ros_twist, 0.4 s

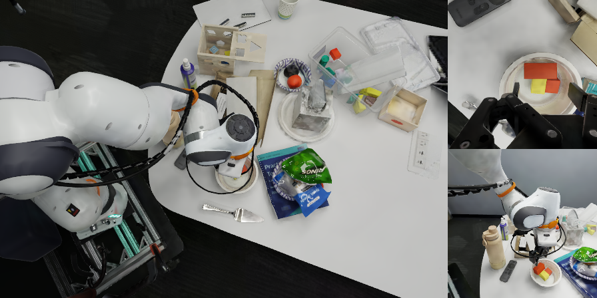R 432 -127 114, -2 3 -100, 100 -3 -2, 70. Camera 280 -306 1076, 15 23 -96, 84 -55 0

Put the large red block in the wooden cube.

twist: {linear: {x: -0.002, y: 0.002, z: -0.057}, angular: {x: 0.00, y: 0.00, z: -0.01}}
gripper: {position: 0.070}
